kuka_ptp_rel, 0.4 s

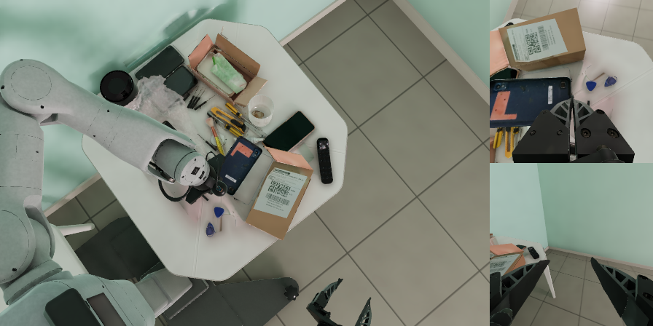R joints -107 -82 117 -113 2 22 41, 458 -301 196, 93 25 -28, 26 -96 2, 82. L joints 4 -34 27 -114 -58 44 -10, 357 114 99, 16 -28 -95, -96 -28 -8, 1. Camera 333 -39 1216, 11 14 -98, 79 -61 0

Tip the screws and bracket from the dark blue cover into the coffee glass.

L: PTP_REL {A1 12.11, A2 -1.52, A3 -2.63, A4 6.46, A5 -4.23, A6 -17.07, A7 7.54}
L: GRIP(0.0)
